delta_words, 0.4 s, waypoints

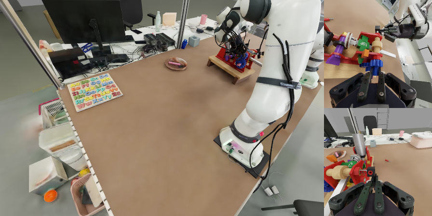R 815 477 1022, -44 59 67, 84 0 55, 9. L 625 457 929, 71 69 -12, 45 -58 -68, 20. Camera 669, 5 76 65, 100 -7 0

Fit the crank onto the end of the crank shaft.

R left 1 down 2 near 2 tipaway 0 close 9 L right 0 tipaway 0 close 20
